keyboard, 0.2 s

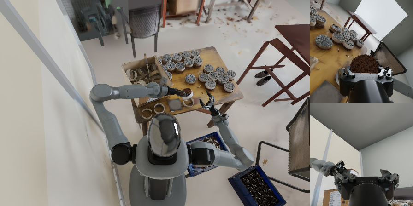R 370 1077 657, -59 -59 55, 63 9 77, 100. L 253 1081 669, 88 45 16, 43 -60 -67, 81. Camera 1271, 1 88 48, 100 -1 0

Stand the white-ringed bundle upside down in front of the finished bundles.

R> a6 r17 s5 i5 e2 j5 L> d19 r32 s1 k6 e3 l9 x41
